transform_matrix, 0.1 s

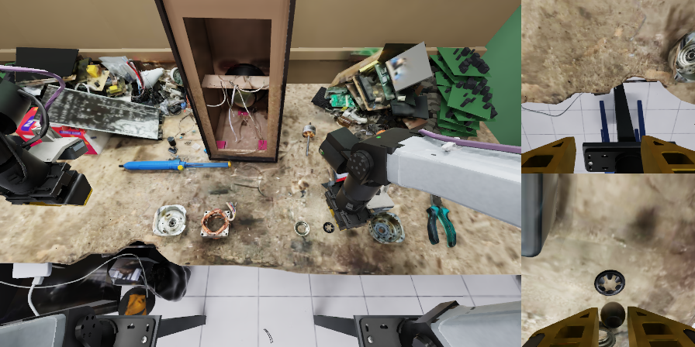R 236 -195 59, -5 -3 -100, -96 -26 6, 14. L 228 356 181, -1 0 -100, 0 -100 0, 37. Camera 52 -8 556, 53 0 -85, 0 -100 0
right matrix: 0.262 -0.963 -0.054 0.236 -0.965 -0.261 -0.028 -0.195 0.013 0.060 -0.998 0.059; gripper: 0.014
left matrix: 1.000 0.003 -0.007 0.228 0.003 -1.000 -0.001 0.356 -0.007 0.001 -1.000 0.181; gripper: 0.037

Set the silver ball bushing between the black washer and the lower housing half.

right matrix: 0.137 -0.990 -0.015 0.229 -0.991 -0.137 -0.007 -0.229 0.005 0.016 -1.000 0.061; gripper: 0.000
